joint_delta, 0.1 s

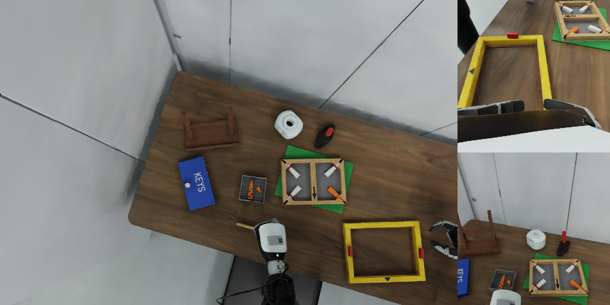R joints -10 -69 19 -17 3 13 23, 378 -302 111, -18 73 -66, 97 24 1, 25, tips -54 130 170, -51 173 167, -38 120 98, -57 127 97, -78 130 93. L joints 20 -11 -21 -51 132 -1 -62, 247 203 39, 1 3 -100, 100 2 1, 29, tips 62 127 171, 57 177 164, 42 123 105, 60 125 99, 80 126 100. Camera 303 350 1218, 14 4 -99, 27 -96 0

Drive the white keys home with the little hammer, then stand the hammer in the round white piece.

R500500500500500500500503t500500500i500500500 L513509503526492521527506t500500500i500500500m500500500
